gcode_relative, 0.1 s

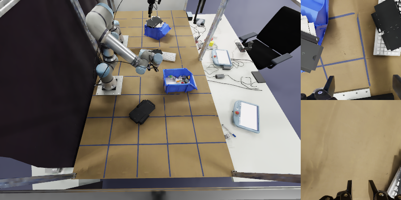R 461 -211 97, -9 53 -85, -35 78 52, 28. L 431 261 369, -9 3 -100, -17 -99 -2, 87. Camera 421 -1131 1018, 0 49 -87, 100 -1 -1

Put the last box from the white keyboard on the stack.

T1 G91 G1 X-12.1 Y29.6 Z-5.8 A3.9 B1.2 C-1.7 S28.1
